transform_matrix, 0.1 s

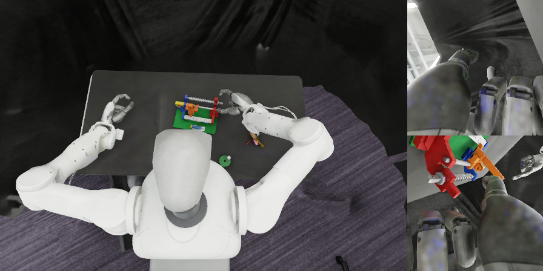R 497 -154 134, 13 73 -67, -99 15 -3, 72, tips -49 -59 201, -46 -142 198, -17 -77 100, 3 -78 93, 23 -84 83. L 491 276 185, 52 -84 -18, 77 55 -34, 30, tips -45 75 198, -43 114 198, -20 75 101, 1 77 96, 18 80 85. Camera -9 -42 1240, 30 -2 -95, -2 -100 1
right matrix: -0.083 -0.988 0.131 0.497 -0.664 0.153 0.732 -0.154 -0.743 -0.026 -0.668 0.134; gripper: 0.072; thumb: -0.049 -0.059 0.201; index: -0.046 -0.142 0.198; middle: -0.017 -0.077 0.100; ring: 0.003 -0.078 0.093; little: 0.023 -0.084 0.083
left matrix: -0.382 0.765 0.519 0.491 -0.037 0.548 -0.836 0.276 -0.924 -0.338 -0.181 0.185; gripper: 0.030; thumb: -0.045 0.075 0.198; index: -0.043 0.114 0.198; middle: -0.020 0.075 0.101; ring: 0.001 0.077 0.096; little: 0.018 0.080 0.085

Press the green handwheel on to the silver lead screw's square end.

right matrix: -0.054 -0.992 0.111 0.485 -0.679 0.118 0.724 -0.155 -0.732 -0.036 -0.681 0.137; gripper: 0.074; index: -0.046 -0.142 0.199
left matrix: -0.381 0.766 0.518 0.491 -0.036 0.547 -0.836 0.276 -0.924 -0.338 -0.181 0.185; gripper: 0.032; index: -0.043 0.113 0.198
